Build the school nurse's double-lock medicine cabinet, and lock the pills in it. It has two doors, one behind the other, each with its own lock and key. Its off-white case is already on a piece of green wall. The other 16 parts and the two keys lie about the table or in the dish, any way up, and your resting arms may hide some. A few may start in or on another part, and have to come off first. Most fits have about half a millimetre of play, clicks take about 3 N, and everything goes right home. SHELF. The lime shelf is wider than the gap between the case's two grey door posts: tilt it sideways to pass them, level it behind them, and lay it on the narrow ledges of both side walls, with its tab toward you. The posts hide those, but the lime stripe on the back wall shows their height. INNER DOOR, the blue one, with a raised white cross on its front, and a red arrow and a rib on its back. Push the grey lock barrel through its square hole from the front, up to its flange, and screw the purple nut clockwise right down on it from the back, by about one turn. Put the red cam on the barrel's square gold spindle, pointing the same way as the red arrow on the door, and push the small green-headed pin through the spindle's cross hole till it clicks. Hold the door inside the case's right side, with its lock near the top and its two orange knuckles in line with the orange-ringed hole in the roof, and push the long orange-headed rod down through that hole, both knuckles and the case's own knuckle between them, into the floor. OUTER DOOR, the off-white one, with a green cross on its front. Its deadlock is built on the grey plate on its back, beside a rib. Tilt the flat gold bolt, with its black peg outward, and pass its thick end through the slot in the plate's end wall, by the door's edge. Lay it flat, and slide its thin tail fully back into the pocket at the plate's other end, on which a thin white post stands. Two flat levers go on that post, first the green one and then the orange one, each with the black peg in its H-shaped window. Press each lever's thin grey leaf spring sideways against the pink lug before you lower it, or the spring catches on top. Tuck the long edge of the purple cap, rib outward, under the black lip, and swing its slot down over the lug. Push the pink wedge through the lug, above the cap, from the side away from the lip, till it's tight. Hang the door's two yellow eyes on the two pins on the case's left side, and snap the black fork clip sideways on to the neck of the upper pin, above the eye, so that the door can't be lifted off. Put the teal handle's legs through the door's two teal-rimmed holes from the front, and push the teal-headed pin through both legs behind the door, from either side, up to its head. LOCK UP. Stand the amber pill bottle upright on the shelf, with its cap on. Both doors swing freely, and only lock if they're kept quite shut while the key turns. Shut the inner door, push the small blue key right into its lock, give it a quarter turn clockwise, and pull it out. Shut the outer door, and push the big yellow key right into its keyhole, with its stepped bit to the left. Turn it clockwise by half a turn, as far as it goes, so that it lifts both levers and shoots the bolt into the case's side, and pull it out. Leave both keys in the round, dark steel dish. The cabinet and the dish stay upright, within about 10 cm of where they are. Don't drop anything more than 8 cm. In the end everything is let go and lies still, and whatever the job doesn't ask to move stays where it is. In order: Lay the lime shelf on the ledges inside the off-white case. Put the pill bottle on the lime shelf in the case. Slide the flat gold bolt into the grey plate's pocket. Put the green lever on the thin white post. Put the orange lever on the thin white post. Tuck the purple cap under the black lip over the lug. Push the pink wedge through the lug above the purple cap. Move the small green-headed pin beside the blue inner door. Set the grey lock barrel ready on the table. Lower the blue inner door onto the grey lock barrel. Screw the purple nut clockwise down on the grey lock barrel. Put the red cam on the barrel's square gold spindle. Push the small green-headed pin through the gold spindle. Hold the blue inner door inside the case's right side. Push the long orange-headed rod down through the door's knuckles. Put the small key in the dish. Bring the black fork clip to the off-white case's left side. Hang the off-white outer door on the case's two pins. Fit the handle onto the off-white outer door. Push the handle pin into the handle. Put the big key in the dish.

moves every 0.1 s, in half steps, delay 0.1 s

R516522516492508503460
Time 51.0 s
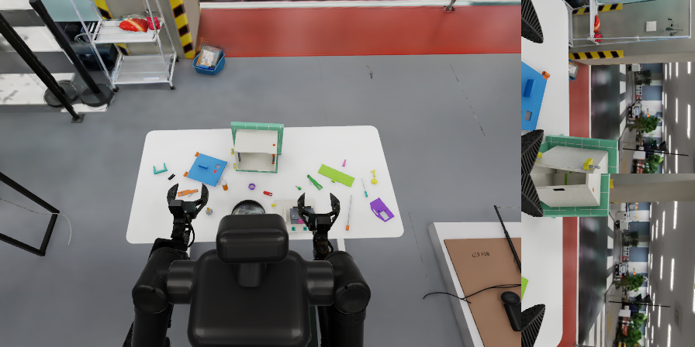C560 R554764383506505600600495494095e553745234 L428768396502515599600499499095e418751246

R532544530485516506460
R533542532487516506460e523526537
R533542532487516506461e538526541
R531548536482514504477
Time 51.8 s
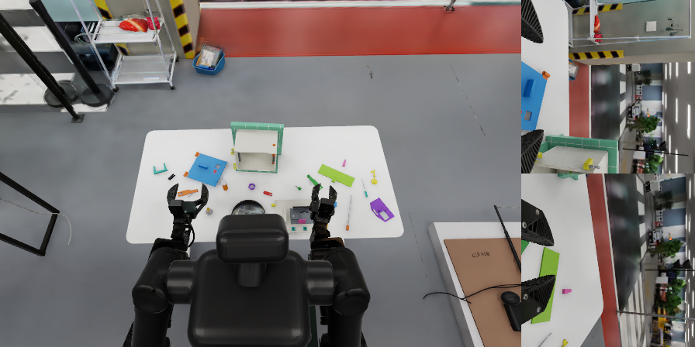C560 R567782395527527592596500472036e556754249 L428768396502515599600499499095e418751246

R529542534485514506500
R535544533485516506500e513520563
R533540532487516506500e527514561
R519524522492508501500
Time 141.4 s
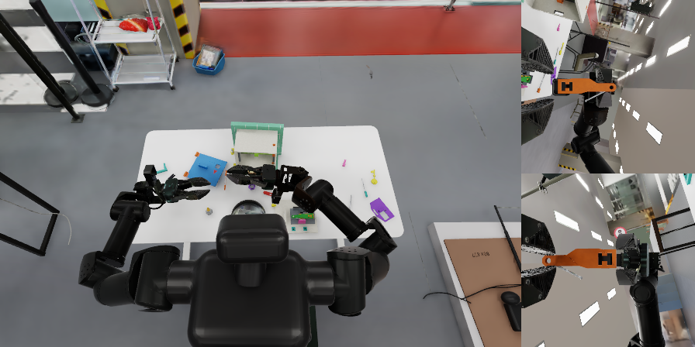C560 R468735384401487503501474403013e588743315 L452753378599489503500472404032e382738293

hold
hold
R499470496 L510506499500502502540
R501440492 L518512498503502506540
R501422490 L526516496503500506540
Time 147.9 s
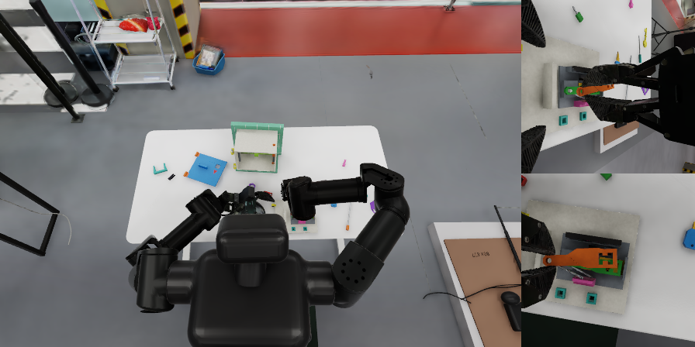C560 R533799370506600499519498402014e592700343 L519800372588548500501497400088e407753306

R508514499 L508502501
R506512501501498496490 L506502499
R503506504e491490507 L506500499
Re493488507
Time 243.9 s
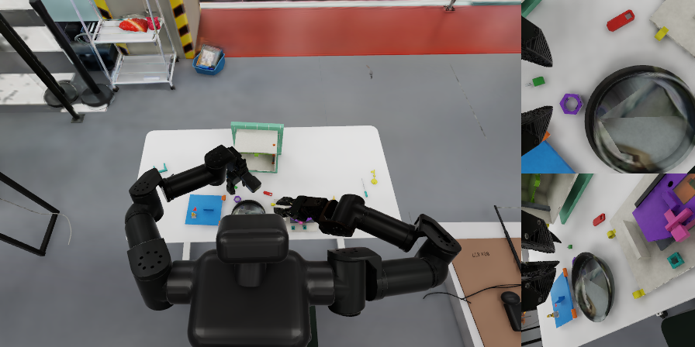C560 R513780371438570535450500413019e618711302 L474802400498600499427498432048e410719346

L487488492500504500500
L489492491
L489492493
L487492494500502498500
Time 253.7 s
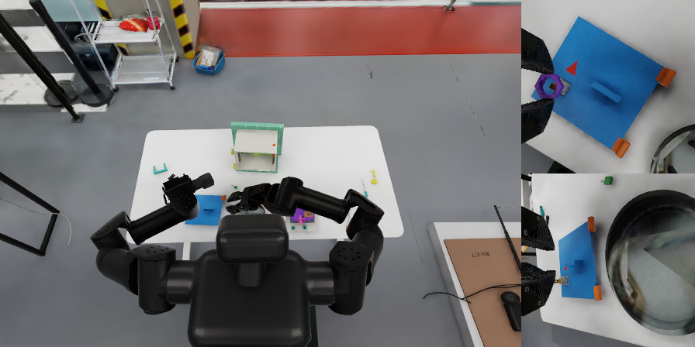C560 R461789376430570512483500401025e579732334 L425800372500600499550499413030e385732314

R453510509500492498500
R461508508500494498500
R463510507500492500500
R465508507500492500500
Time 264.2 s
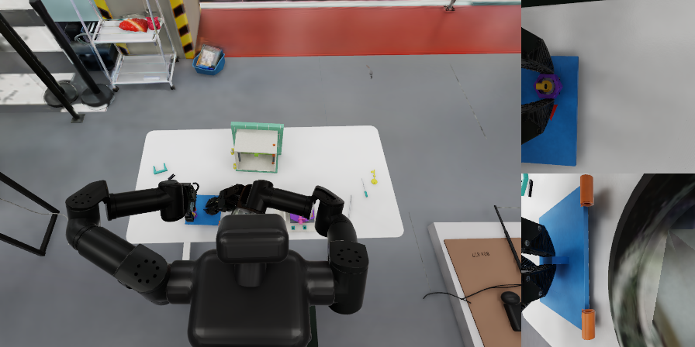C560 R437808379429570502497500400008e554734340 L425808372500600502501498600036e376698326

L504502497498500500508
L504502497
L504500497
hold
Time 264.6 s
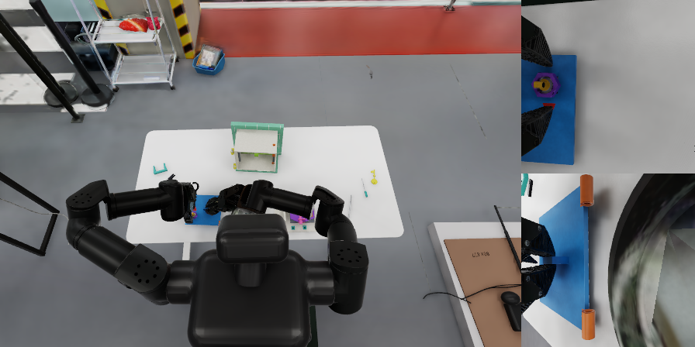C560 R437808379429570502497500400008e554734340 L425808372499600502500498600049e376698326

hold
L504498499
L504496501
L504498501502486500500
L500498502502472500500
L504498501500448500500
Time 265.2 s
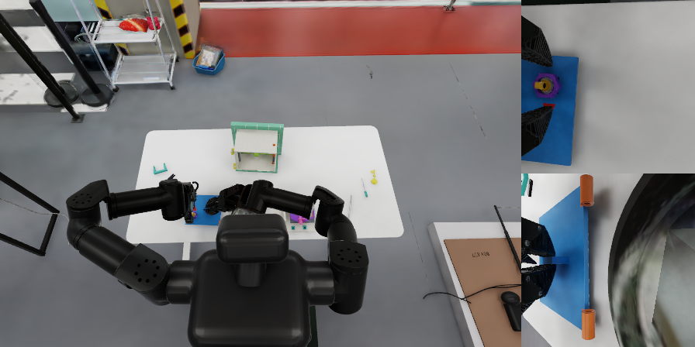C560 R437808379429570502497500400008e554734340 L425808371499600502493498600049e377699326

L503498506500426500500
L505498509502420498500
L501496510502416498500
L503496508501416496500e513546492
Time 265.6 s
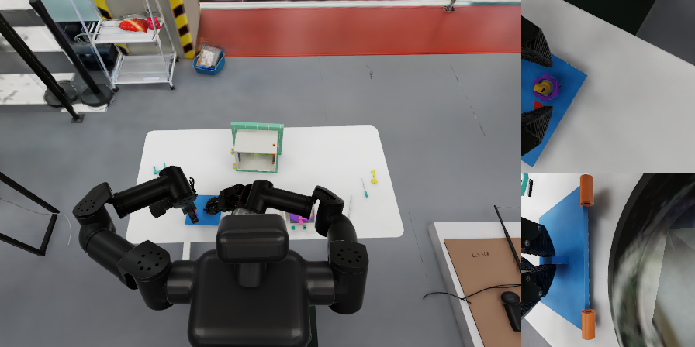C560 R437808379429570502497500400008e554734340 L425808371498600501445498584049e380709326

L503498506501410496500e498514488
L491498505500418500500
L482498502496428503500
L482500501496422503500
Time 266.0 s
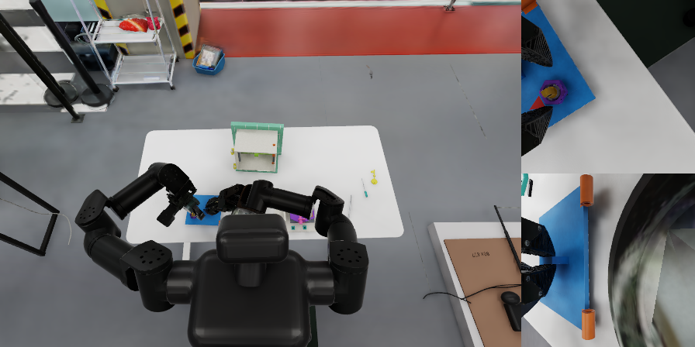C560 R437808379429570502497500400008e554734340 L428808372501600502413499550049e380714324

L488504498498420502500
L491506491496420501500
L497506492498420498500
L497504494498420500500
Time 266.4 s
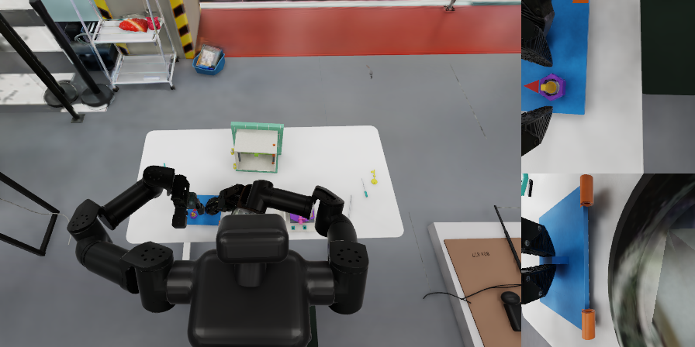C560 R437808379429570502497500400008e554734340 L426808373500600501400500491049e376714317

L501502490498420500500
L503500492500456500500
L503500492500492500500
hold
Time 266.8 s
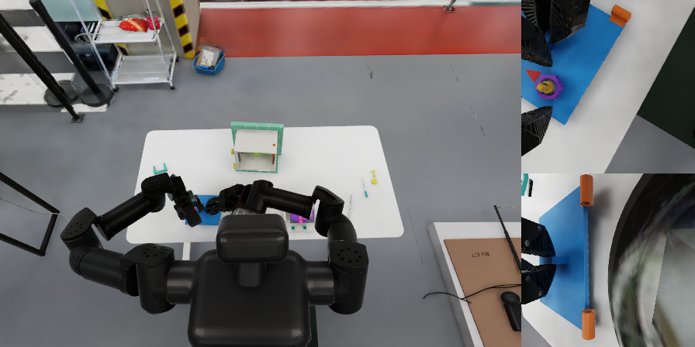C560 R437808379429570502497500400008e554734340 L426808372500600500413500450049e373715311

hold
hold
L496502499498508500500
L496504499496516503500
L498502502498510502460
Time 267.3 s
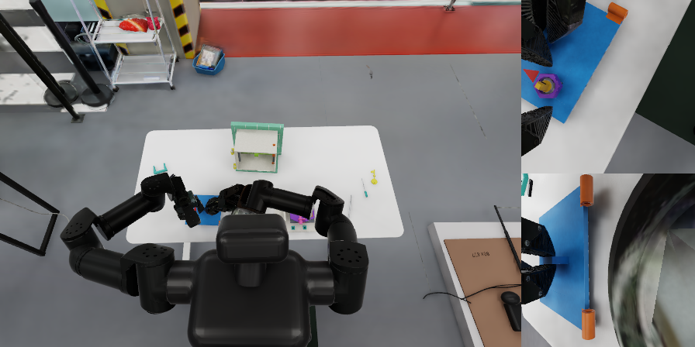C560 R437808379429570502497500400008e554734340 L425808372499600499411499454049e373715311

L500500502500502500460
L498500500500500500460
L498502500500500500472
L498502500500500500472
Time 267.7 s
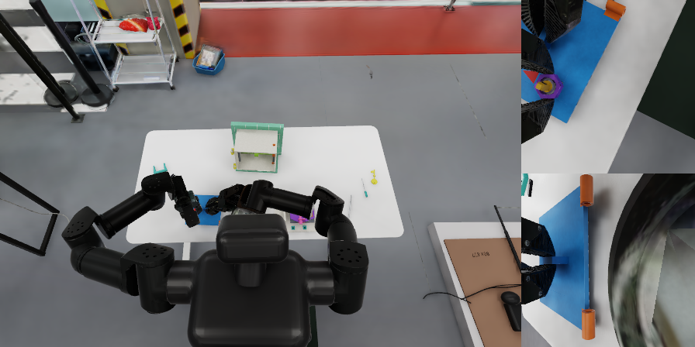C560 R437808379429570502497500400008e554734340 L425808372499600499410499456029e373715312

L498500500500500500471
L498502500500510500490
L498502500500520500490
L498502500500554502490
L498502500500584502490
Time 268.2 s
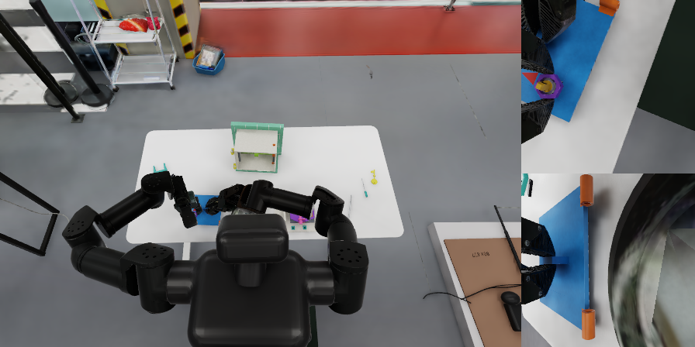C560 R437808379429570502497500400008e554734340 L425808372499600500405499470029e374715314

L498502502498592500490
L498502502498592500490
L498502502498560502490
L498502502500530502490
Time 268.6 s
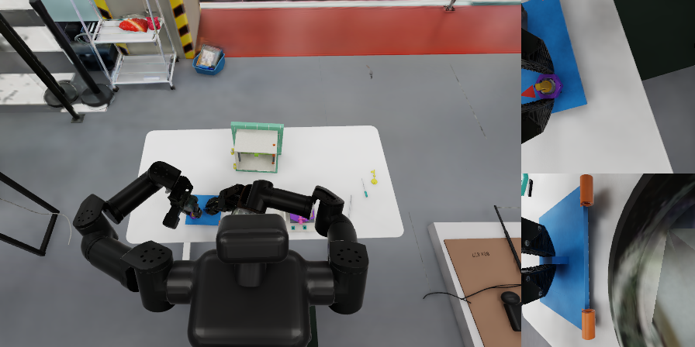C560 R437808379429570502497500400008e554734340 L426809372499600500406499533029e379715322

L498502502500554500490
L498502502500584502490
L498500502500596502490
L496500503502606502490e482418519
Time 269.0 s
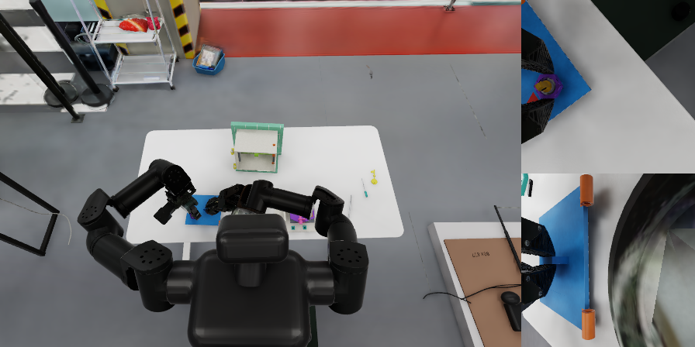C560 R437808379429570502497500400008e554734340 L426809372500600500425500566029e382714326

L496500501503600504490e480414515
R497500496 L495500495501590504490e483426510
R497500494 L500500500500500500490
R497500494 L500500500500500500490
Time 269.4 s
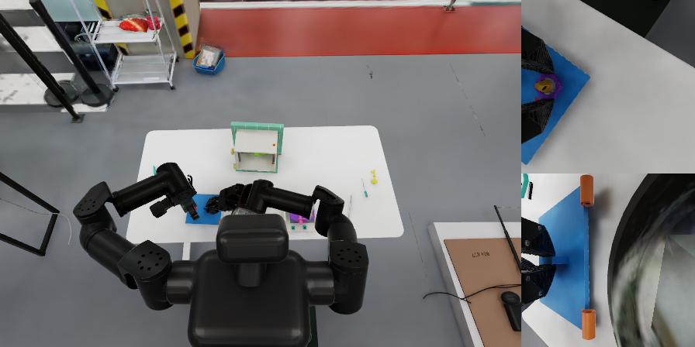C560 R438808380429570503496500400008e554734340 L426809372500600501443499582029e380708327

R497500494 L501500504497504496490
R497500496 L501500504
R497500496 L501500504
R497500496 L501500504
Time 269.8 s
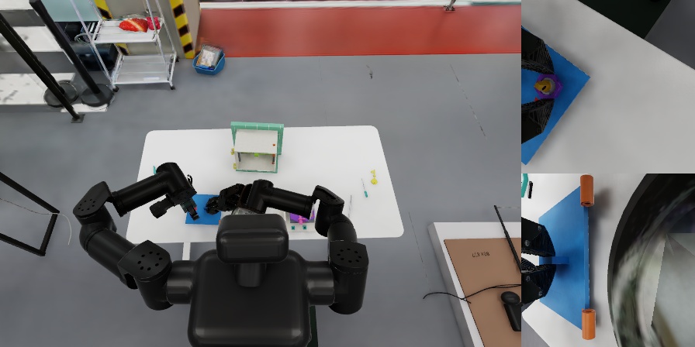C560 R438808380429570502496500400008e554734340 L426809372501600500444500583029e380708327

R497500496 L501500504
L501500504
hold
L501500504502500500521
L501500504502500500521
L501500504502500500519
L502500498498500500508
hold
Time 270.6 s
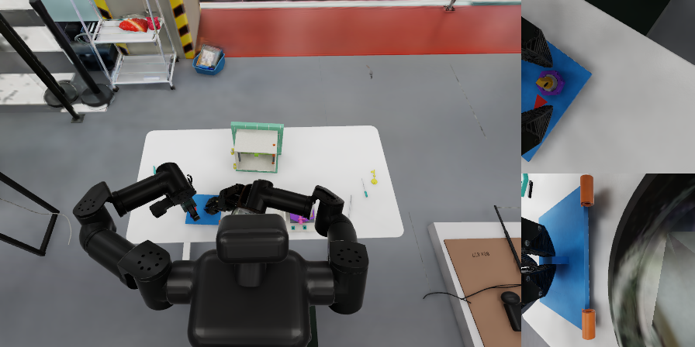C560 R437808379429570502497500400008e554734340 L426809373501600501444499583048e380708327

hold
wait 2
L500500498
L500498498
L500498500500488500500
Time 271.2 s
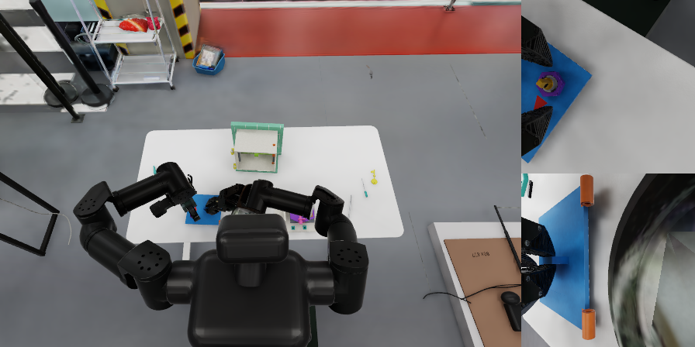C560 R437808379429570502497500400008e554734340 L426809373501600501444500583049e380708327

L500498500500474500500
L500500502500446500500e504514499
L501500504500422500500e499510494
L493500507498408502500
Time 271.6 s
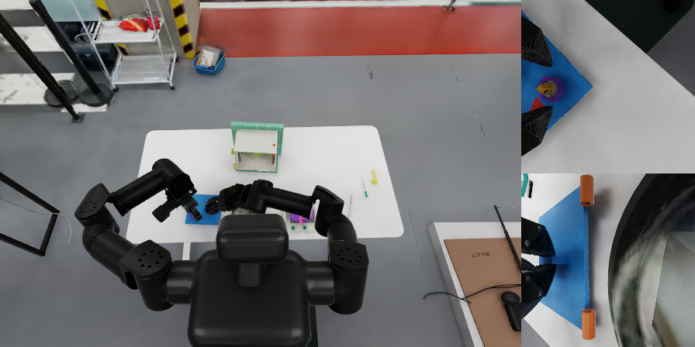C560 R437808379429570502497500400008e554734340 L427809372501600501426500567049e381711327

L488500504496398503500
L484502500494396503500
L483506492494404503500
L490506489496438503500
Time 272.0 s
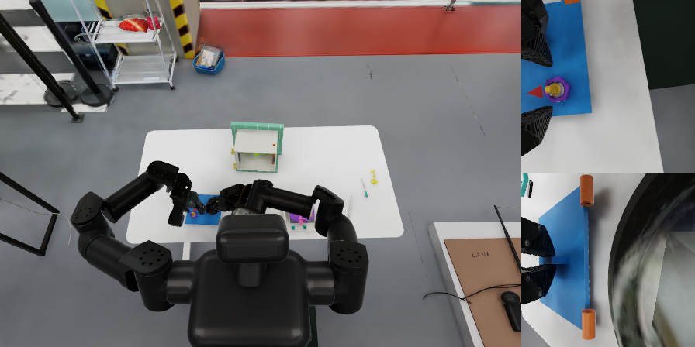C560 R437808379429570502497500400008e554734340 L427808374501600501400501505049e378712322

L501504490498464500500
L502500498500448500500
L497500496498424500500
L501500492496420501500
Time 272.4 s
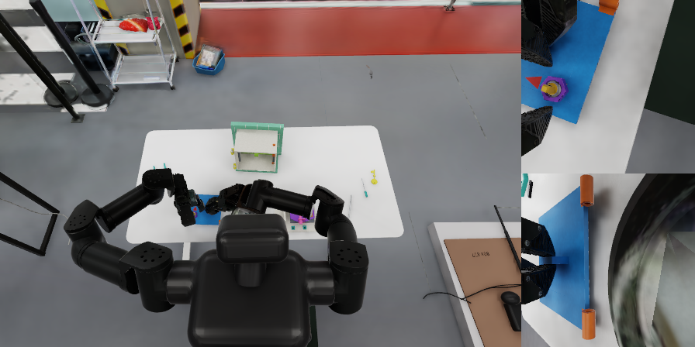C560 R437808379429570502497500400008e554734340 L426809374500600500407500463049e374713315

L503502492498420500500
L505500491498420500500e499524476
L503500490496422501500e506530483
L509500495500456498500
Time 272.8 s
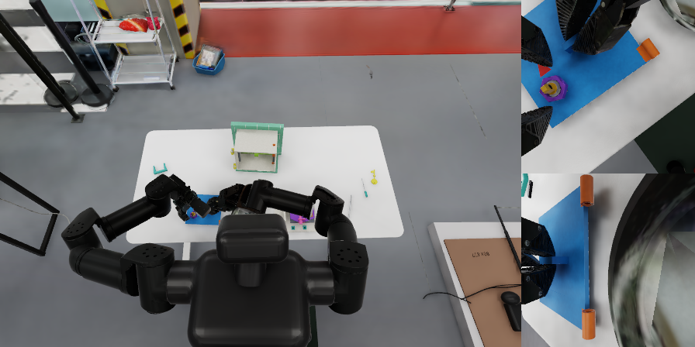C560 R437808379429570502497500400008e554734340 L424809374500600498446499416049e373715311

L507500495500490498500
hold
hold
hold
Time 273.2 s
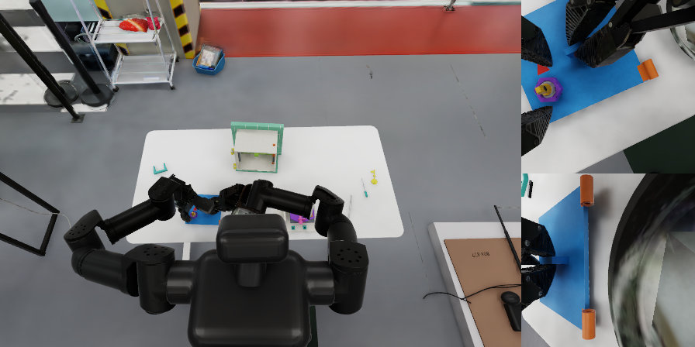C560 R437808379429570502497500400008e554734340 L426809373501600498456499410049e374717310

hold
L497500496500496502500
L495502493501494504500
L499502492501496504460
L499502494500498502460
L502500498500500500460
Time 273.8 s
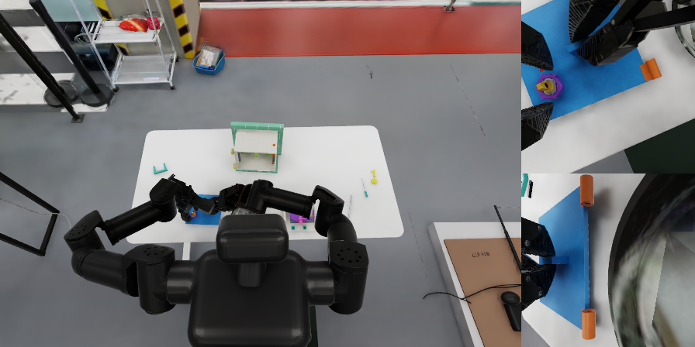C560 R437808379429570502497500400008e554734340 L425809373499600499459498409035e374717310

L502500498500500500471
L502500500500500500471
L502500500500500500471
L502500500500502500490
L502500500500504500490
L502500500500524500490
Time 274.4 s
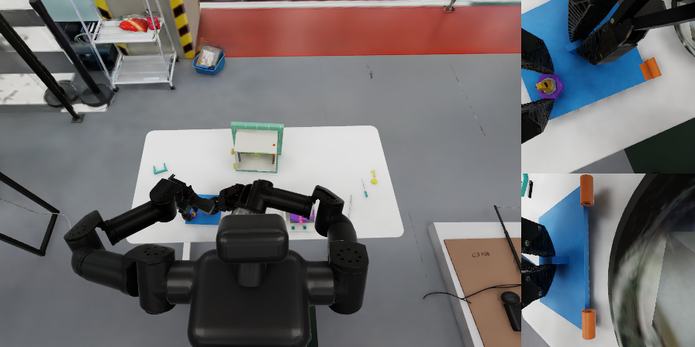C560 R437808379429570502497500400008e554734340 L425809372499600499459499409029e373717310

L502500500500540500490
L500500500500540498490
L500500500500538498490
L500500500500536500490
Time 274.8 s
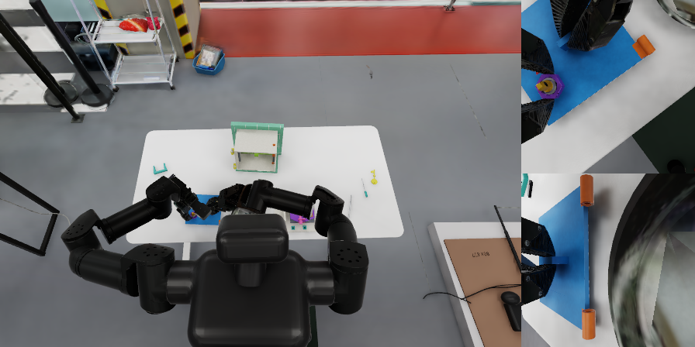C560 R437808379429570502497500400008e554734340 L425809372499600499437499423029e373715310

L500500500500536500490
L500500500500536500490
L500500500500536500490
L502500502500536500490
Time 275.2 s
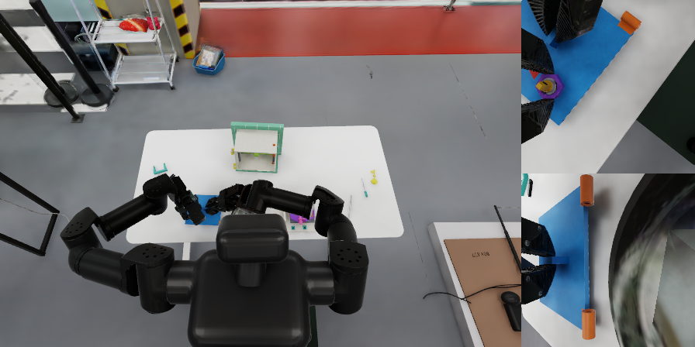C560 R437808379429570502497500400008e554734340 L425809372499600500418499442029e373714311

L500500502498536500490
L500500502500536500490
L500500502500534500490
L500500502500534500490
